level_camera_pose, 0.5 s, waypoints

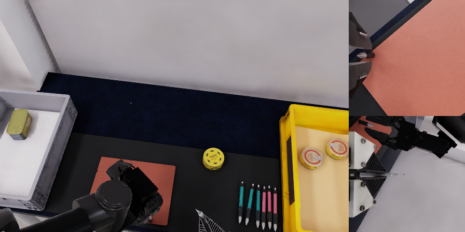R 81 835 220, -37 1 93, 87 -34 35, 10. L -77 963 265, 0 100 1, 74 0 68, 22. Camera 1001, 0 83 55, 100 0 0
R520709305463501593587466535010 L481741316500600501574500568022

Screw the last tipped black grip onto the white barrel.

R520709305463501593587466535000 L481741316500600500574500568021
